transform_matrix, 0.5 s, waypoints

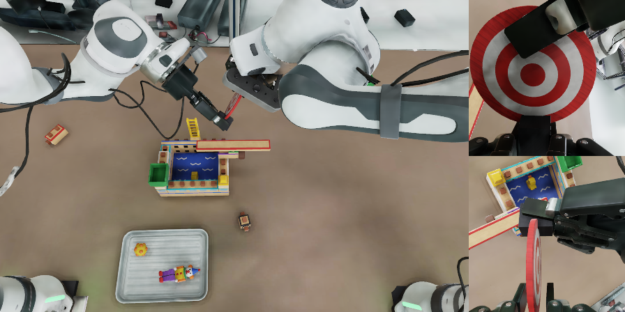R 474 -13 353, 26 34 -90, 29 86 41, 24. L 411 32 297, -45 -71 -54, -69 -11 71, 27. Camera 11 -1 904, 45 0 -89, 2 -100 1
right matrix: -0.920 0.290 0.264 0.474 0.370 0.865 0.340 -0.013 -0.130 0.410 -0.903 0.353; gripper: 0.024
left matrix: 0.568 -0.691 -0.447 0.411 -0.695 -0.113 -0.710 0.032 0.440 0.714 -0.545 0.297; gripper: 0.027

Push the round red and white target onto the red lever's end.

right matrix: -0.922 0.293 0.254 0.474 0.369 0.863 0.344 -0.011 -0.119 0.411 -0.904 0.354; gripper: 0.025
left matrix: 0.568 -0.692 -0.446 0.411 -0.695 -0.112 -0.710 0.032 0.441 0.713 -0.545 0.298; gripper: 0.000
